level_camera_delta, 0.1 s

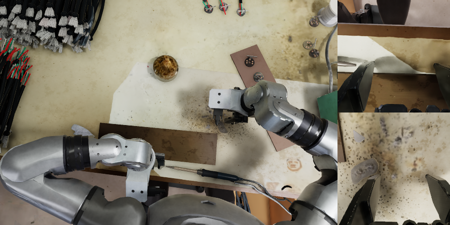R 154 597 122, -22 97 2, 10 1 99, 53. L -68 597 -20, -2 99 -13, -99 0 11, 68. Camera 610, -1 98 19, 100 1 0

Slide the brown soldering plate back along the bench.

R499504500501500499499 L502500518510498499499
